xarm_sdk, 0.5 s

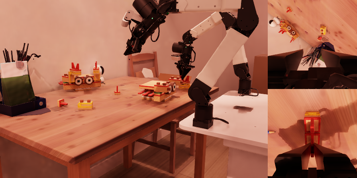R 353 -286 72, 9 15 -98, -86 51 0, 5. L 310 319 273, 76 -12 -64, -32 80 -52, 45. Camera -296 1139 334, 56 -80 -21, -82 -58 0
right.set_servo_cartesian([353.1, -285.9, 71.7, -179.8, 10.0, -120.4])
right.set_gripper_position(52)
left.set_servo_cartesian([309.8, 318.8, 272.6, -141.2, 34.5, -133.8])
left.set_gripper_position(437)

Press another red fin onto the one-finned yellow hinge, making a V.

right.set_servo_cartesian([351.5, -285.8, 66.2, -180.6, 9.5, -120.5])
right.set_gripper_position(0)
left.set_servo_cartesian([309.7, 318.8, 272.6, -141.3, 34.5, -133.9])
left.set_gripper_position(445)
